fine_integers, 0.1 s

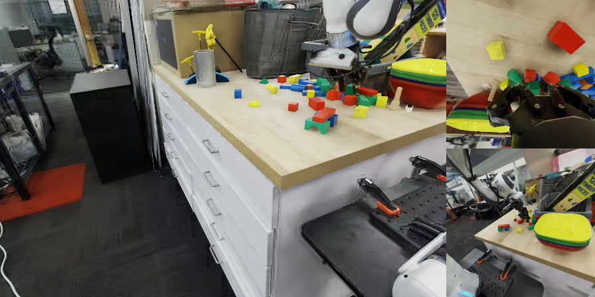R 482 -142 57, 7 -40 -91, 98 20 -1, 43. Camera -94 569 306, 81 -34 -48, -42 -90 -6
48182,-14240,5701,17642,21682,-3943,4340

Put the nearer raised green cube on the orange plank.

49239,-14627,5200,17639,21619,-3719,4408
